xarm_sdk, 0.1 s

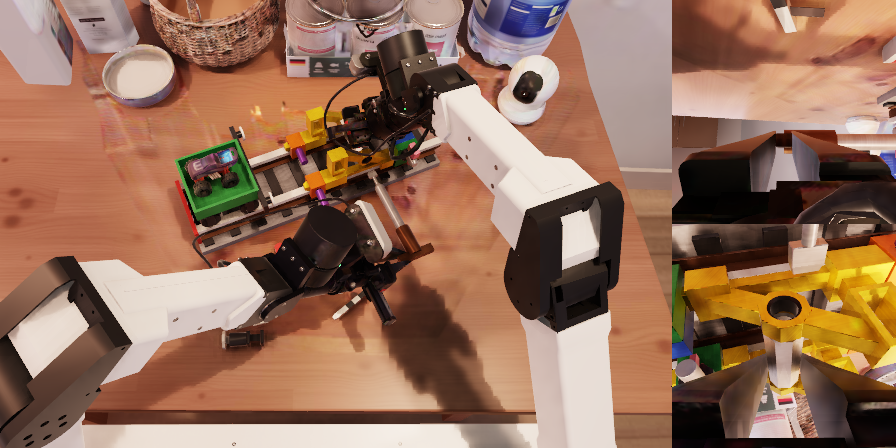R 512 -44 79, 34 42 -84, -42 87 26, 23. L 299 -108 80, 36 -77 -53, 91 42 -1, 12. Camera 3 -4 784, 45 -2 -90, 2 -100 3
right.set_servo_cartesian([512.0, -43.7, 79.5, 162.6, 28.0, -162.4])
right.set_gripper_position(224)
left.set_servo_cartesian([299.2, -108.0, 80.5, -179.4, 58.3, 115.5])
left.set_gripper_position(117)

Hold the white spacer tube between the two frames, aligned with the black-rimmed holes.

right.set_servo_cartesian([511.9, -43.6, 79.5, 162.6, 27.9, -162.5])
right.set_gripper_position(89)
left.set_servo_cartesian([306.3, -109.4, 77.9, -179.9, 58.9, 115.6])
left.set_gripper_position(0)
